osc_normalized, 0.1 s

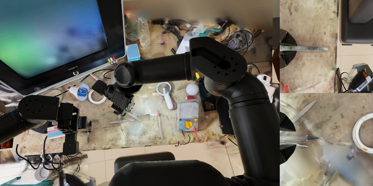R 335 74 65, 1 0 -100, 78 -63 1, 26. L 264 274 16, -9 -1 -100, 1 100 -1, 9. Camera 163 21 777, 33 -4 -94, -11 -99 0

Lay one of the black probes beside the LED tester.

[-0.008, 0.000, -0.005, 0.001, 0.006, -0.003, 0.42, 0.000, 0.000, 0.000, 0.000, 0.000, 0.000, 1.00]
